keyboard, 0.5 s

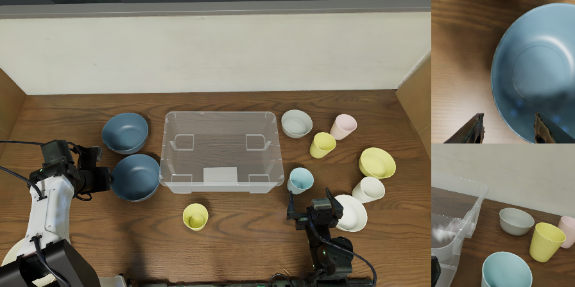R 268 701 231, -2 8 100, 97 -23 3, 93. L -334 757 291, 13 92 38, 98 -17 8, 38. Camera 883, 1 87 49, 100 -1 0

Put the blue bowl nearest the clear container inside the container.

L> a3 f10 w3 k2
